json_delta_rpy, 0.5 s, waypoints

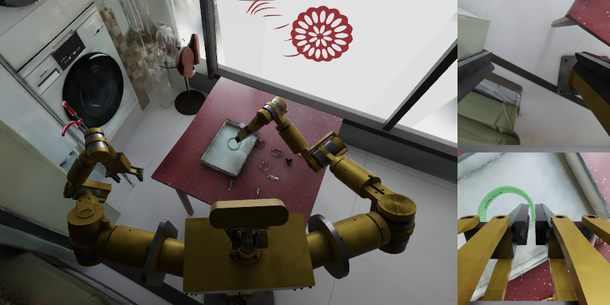R 560 -35 71, 32 20 -92, 52 -86 -1, 7. L 346 485 91, -2 -1 -100, 1 -100 1, 91. Camera -160 41 1217, 49 -1 -87, -4 -100 -1

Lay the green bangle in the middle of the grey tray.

{"right": {"position": {"x": 3.3, "y": 11.8, "z": -18.2}, "rotation": {"roll": 0.5, "pitch": 0.1, "yaw": 0.1}, "grip": 0.00}, "left": {"position": {"x": 0.1, "y": 0.0, "z": 0.1}}}
